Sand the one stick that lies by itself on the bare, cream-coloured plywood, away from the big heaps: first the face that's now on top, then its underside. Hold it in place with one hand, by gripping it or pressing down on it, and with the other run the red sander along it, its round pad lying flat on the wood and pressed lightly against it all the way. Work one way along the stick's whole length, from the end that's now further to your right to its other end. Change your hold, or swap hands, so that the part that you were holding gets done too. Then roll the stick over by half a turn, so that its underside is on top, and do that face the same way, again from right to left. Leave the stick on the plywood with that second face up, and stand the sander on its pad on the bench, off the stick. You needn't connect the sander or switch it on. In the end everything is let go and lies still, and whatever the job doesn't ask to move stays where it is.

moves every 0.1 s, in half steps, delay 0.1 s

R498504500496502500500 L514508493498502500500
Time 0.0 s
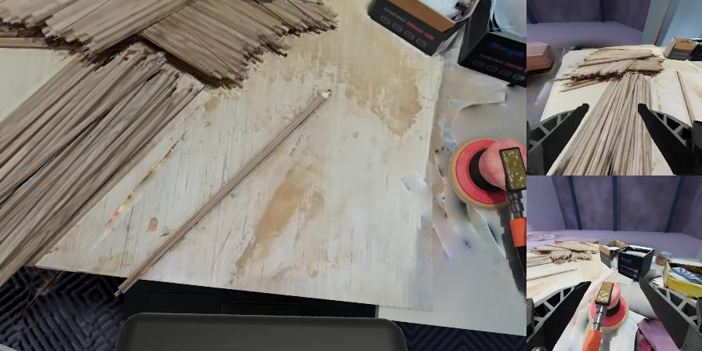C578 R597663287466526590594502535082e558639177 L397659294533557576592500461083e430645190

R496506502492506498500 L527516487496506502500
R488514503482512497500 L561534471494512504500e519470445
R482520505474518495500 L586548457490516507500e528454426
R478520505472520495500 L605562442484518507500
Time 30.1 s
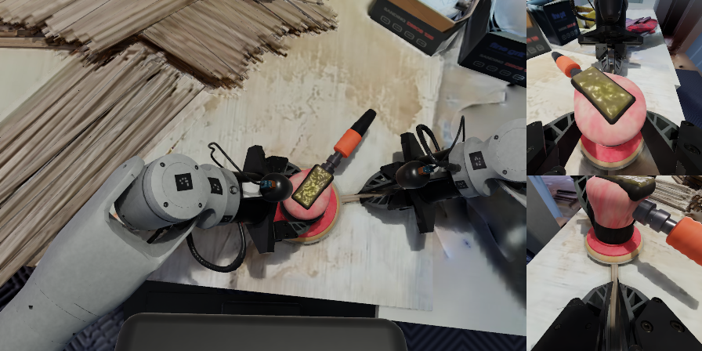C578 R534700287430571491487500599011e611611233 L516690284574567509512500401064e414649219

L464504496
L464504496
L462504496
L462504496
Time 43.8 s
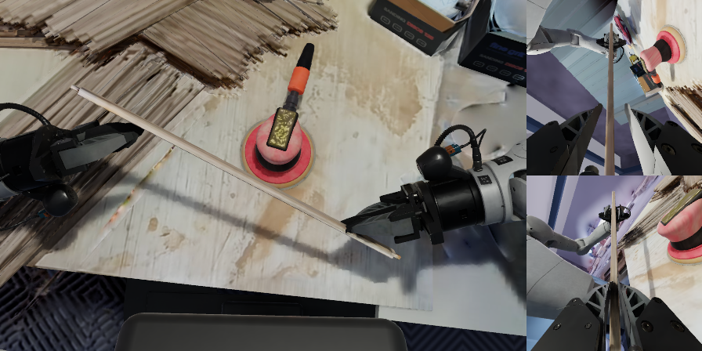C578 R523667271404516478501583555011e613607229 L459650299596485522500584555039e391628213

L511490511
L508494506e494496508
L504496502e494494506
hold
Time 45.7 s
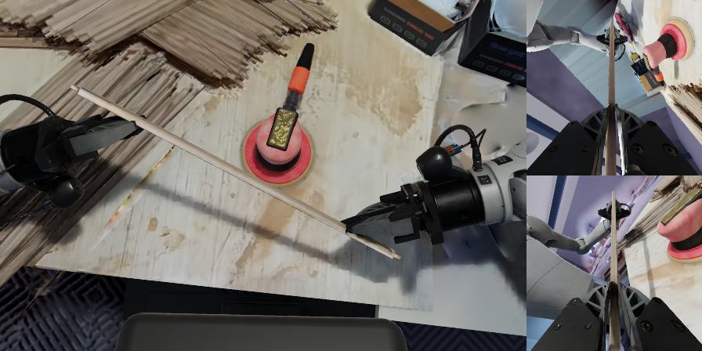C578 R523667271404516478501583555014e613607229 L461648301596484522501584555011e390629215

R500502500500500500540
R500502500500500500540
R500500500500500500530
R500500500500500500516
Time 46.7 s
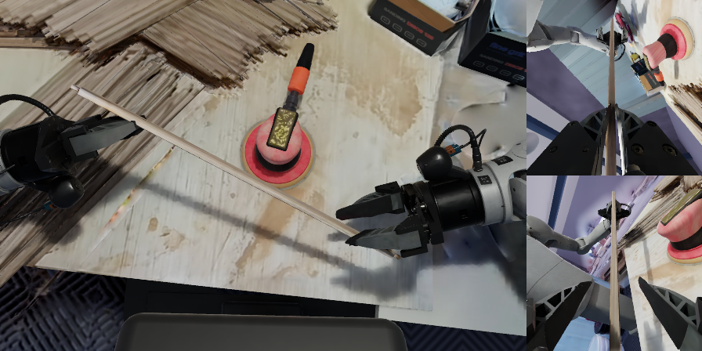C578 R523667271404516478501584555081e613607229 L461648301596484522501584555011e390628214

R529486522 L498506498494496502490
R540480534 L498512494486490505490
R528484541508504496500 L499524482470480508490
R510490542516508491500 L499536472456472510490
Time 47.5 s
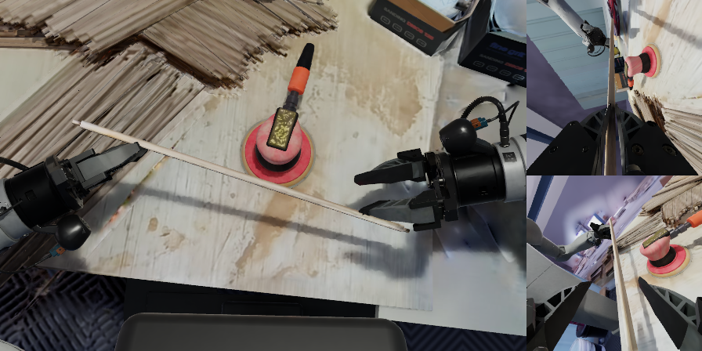C578 R527664282404527490513572568081e615601228 L460659297586510550482598510011e393620193

R479494521527510487500 L504548458440472505490
R475494523529510486500 L504544462440472501490
R475496523527512487500 L506546464440472499490
R475494521527512487500 L508544466440476497490
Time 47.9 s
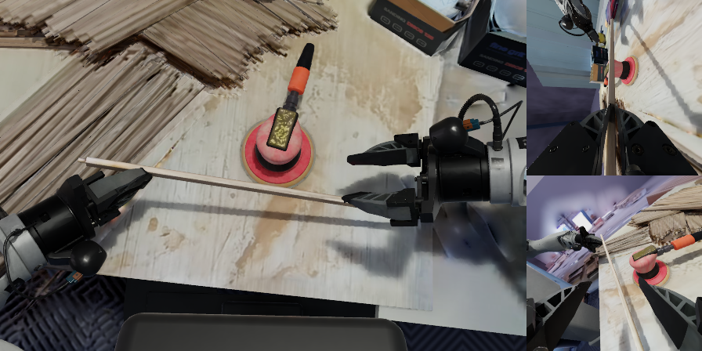C578 R523663287408538505527555579081e616595226 L459669290573537558482592464011e394611183

R479496521527510487500 L510544467440478495490
R479498517527510487500 L510544469440480493490
R481502517527512487500 L514546469439482491490
R481506513525512487500 L515546475439482491490e486524533
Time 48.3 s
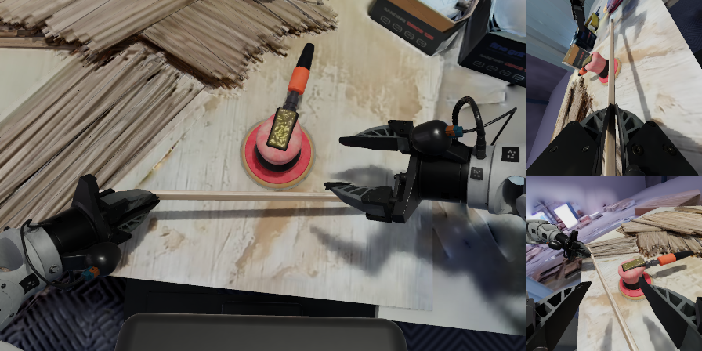C578 R519663293413544522539534585081e616592224 L460680284565559548495566425011e392609185

R477520515525510487500 L515544479439486489490e486536545
R471530518527510487500 L513542485441486485490
R473538513525510489500 L510548491445490487490
R476544505523510489500 L510554493447494487490
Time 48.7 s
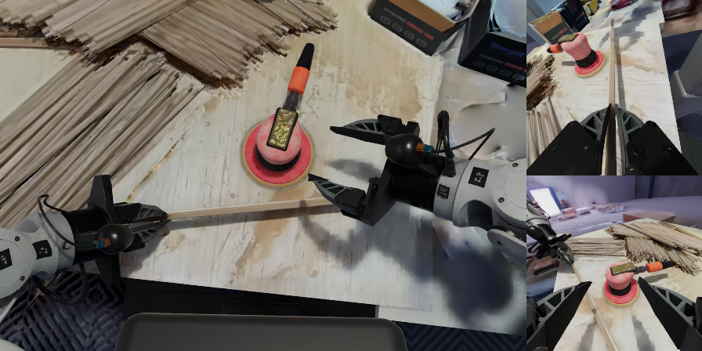C578 R516668297421547538549512586081e616595224 L463690278566570525509526404011e389615193

R484536501516508493500 L504540502462496492490
R488522497508504498500 L502526508478498495490
R496510500 L502510506492500496490
R498504500 L500504504
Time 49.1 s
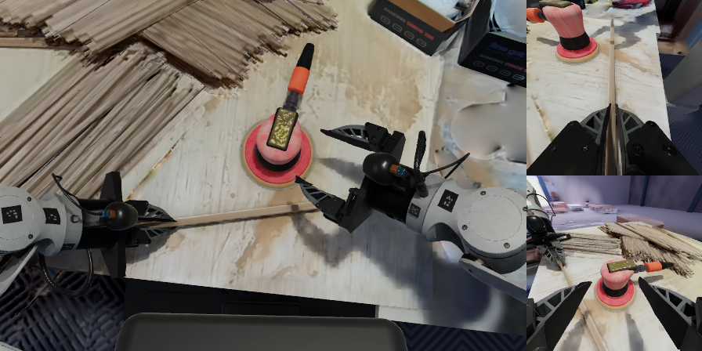C578 R513674298425547547553500585081e615601225 L463698277570571509513501401011e388621203

hold
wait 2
R498510502
R494518504
R489540511500502500500 L502502500
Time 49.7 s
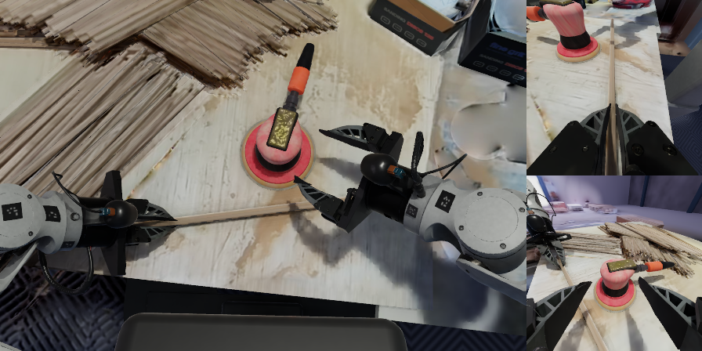C578 R512676299425547547553500585081e614604226 L463698277570571509513500401011e389622203

R483556515 L502506500
R479564515498504500500 L500506500
R477564517 L498506500
R469556522 L498506502
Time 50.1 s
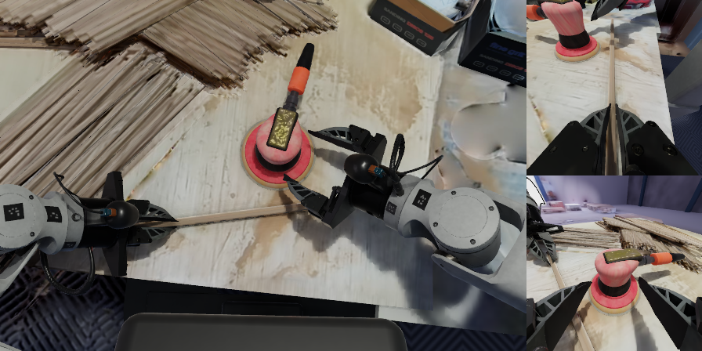C578 R509686302426546548555500584081e611613227 L464699277570571509513500401011e389622203

R461546528 L500504502
R467526524 L500504502
R477514517 L500506500
R490508509 L498504500
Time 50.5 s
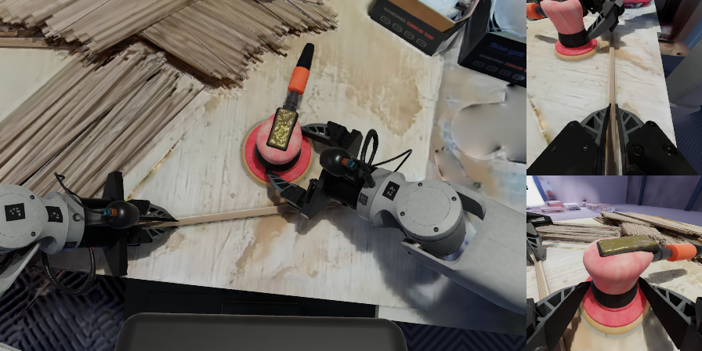C578 R502694306426547549555500583081e605624230 L464700277570570509513500401011e389622204

R496502502e496510494
hold
hold
hold
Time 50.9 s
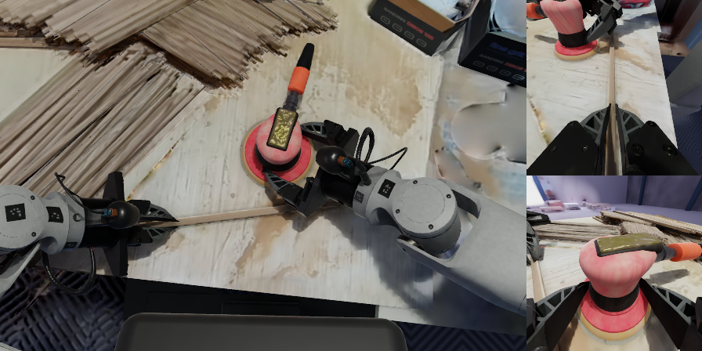C578 R501695307426547549555500583081e604625230 L464700277570570509513500401011e389622204

hold
R498498500500500500460
R500498500500500500460
R500498502500500500460
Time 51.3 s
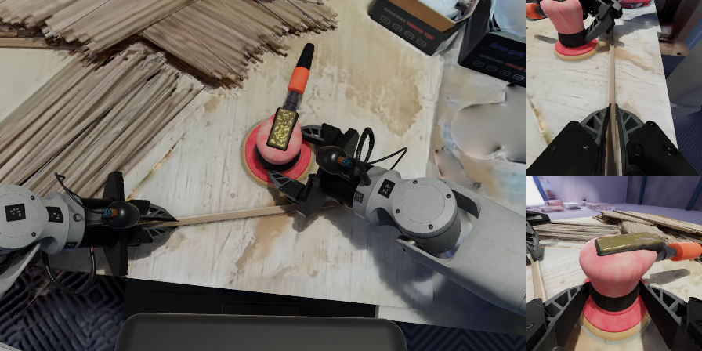C578 R501695306426547548555500584064e604625230 L464700277570570509513500401011e389622204

R500498502502500500460
R500498502502500500460
R500498502500500500460
R500484502
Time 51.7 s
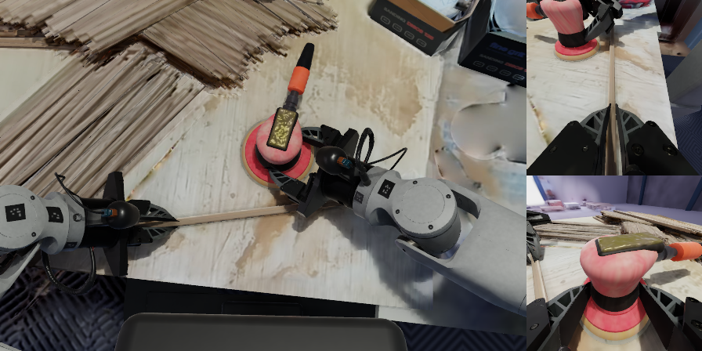C578 R501695306426547548555500584064e604625230 L464700277570570509513500401011e389622204

R500470502
R530460492502494502490
R559452485504490504490
R591472477504488500490
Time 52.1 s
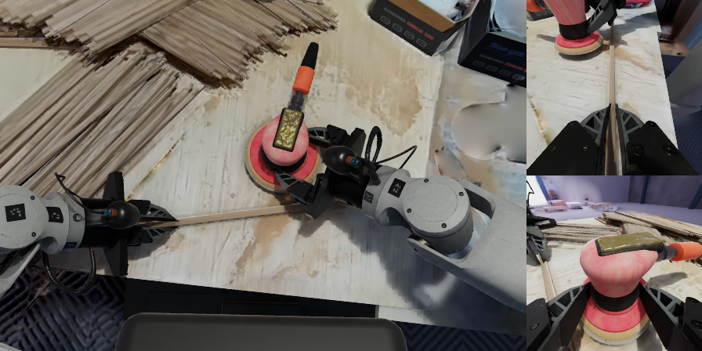C578 R506691304425548546553501585064e607620229 L464700277570570509513500401011e389622204

R598486469502484500490
R604496466500484500490
R611498472502486500490
R611496470502486500490
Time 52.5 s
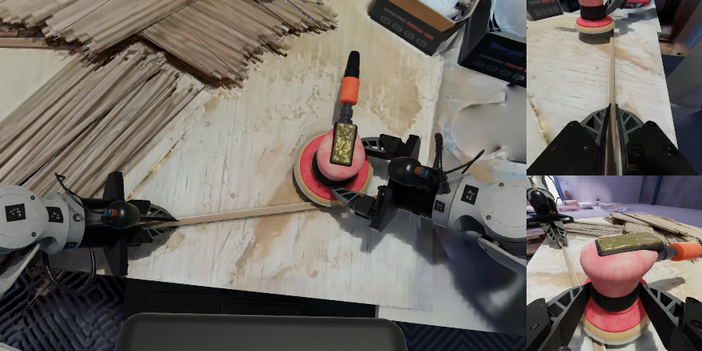C578 R526688297420547537543501590064e614605225 L464700277570570509513500401011e389622204

R611498470500486498490
R605500472500486498490
R599500475502486500490
R565512487502492500490
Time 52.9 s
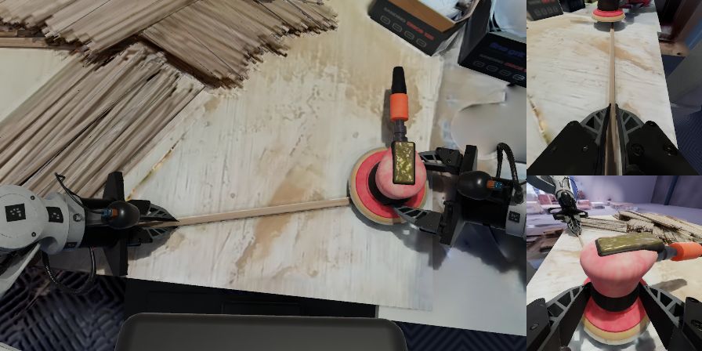C578 R546688290416547528532501595064e616596224 L464700277570570509513500401011e389622204

R534524496
R504518500
R498512500
R498506502
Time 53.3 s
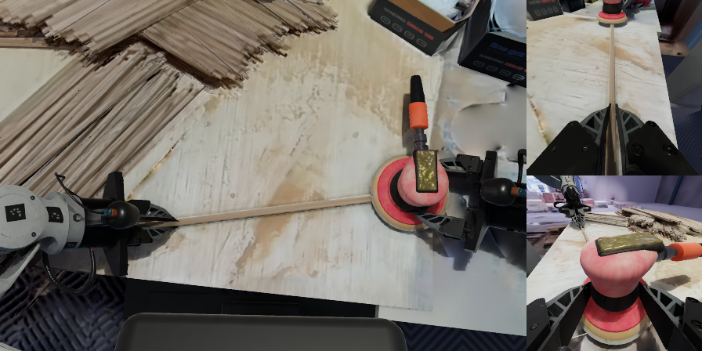C578 R553692289416548526530500595064e616598224 L464700277570570509513500401011e389622204

hold
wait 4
R494502498
R488502499
R482502497
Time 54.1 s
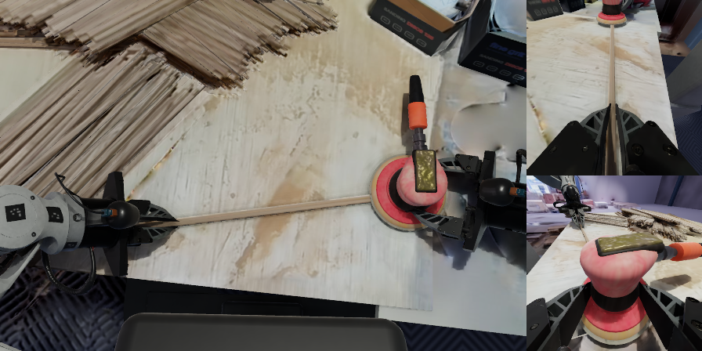C578 R553693290416547527530500595064e616599224 L464700277570570509513500401011e389622204

R478502495
R476502493
R476502491
R477500491
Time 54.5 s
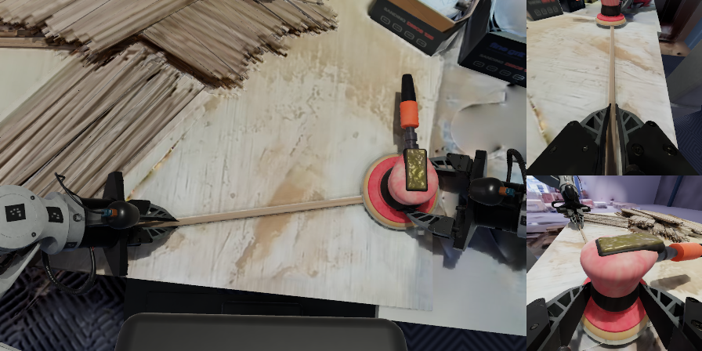C578 R549693290416547527531499595064e615599224 L464700277570570509513500401011e389622204

R477500491
R476500491
R472502492
R472502492
